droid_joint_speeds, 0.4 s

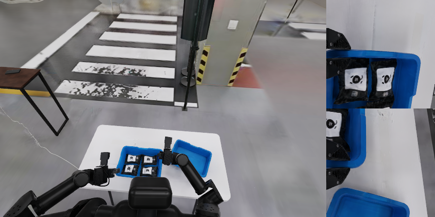R joints -34 -19 38 -101 -104 47 -79, 495 -23 163, 49 17 -86, 3 -98 -17, 17. L joints 41 73 21 -137 111 31 47, 346 284 164, 50 -13 -86, 3 -99 17, 18. Camera -104 -53 1293, 69 4 -72, 8 -100 3

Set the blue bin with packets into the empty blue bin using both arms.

[-0.03, -0.03, 0.05, 0.00, -0.02, -0.05, 0.01, 1.00, 0.01, -0.01, 0.01, 0.00, 0.00, 0.00, 0.01, 1.00]
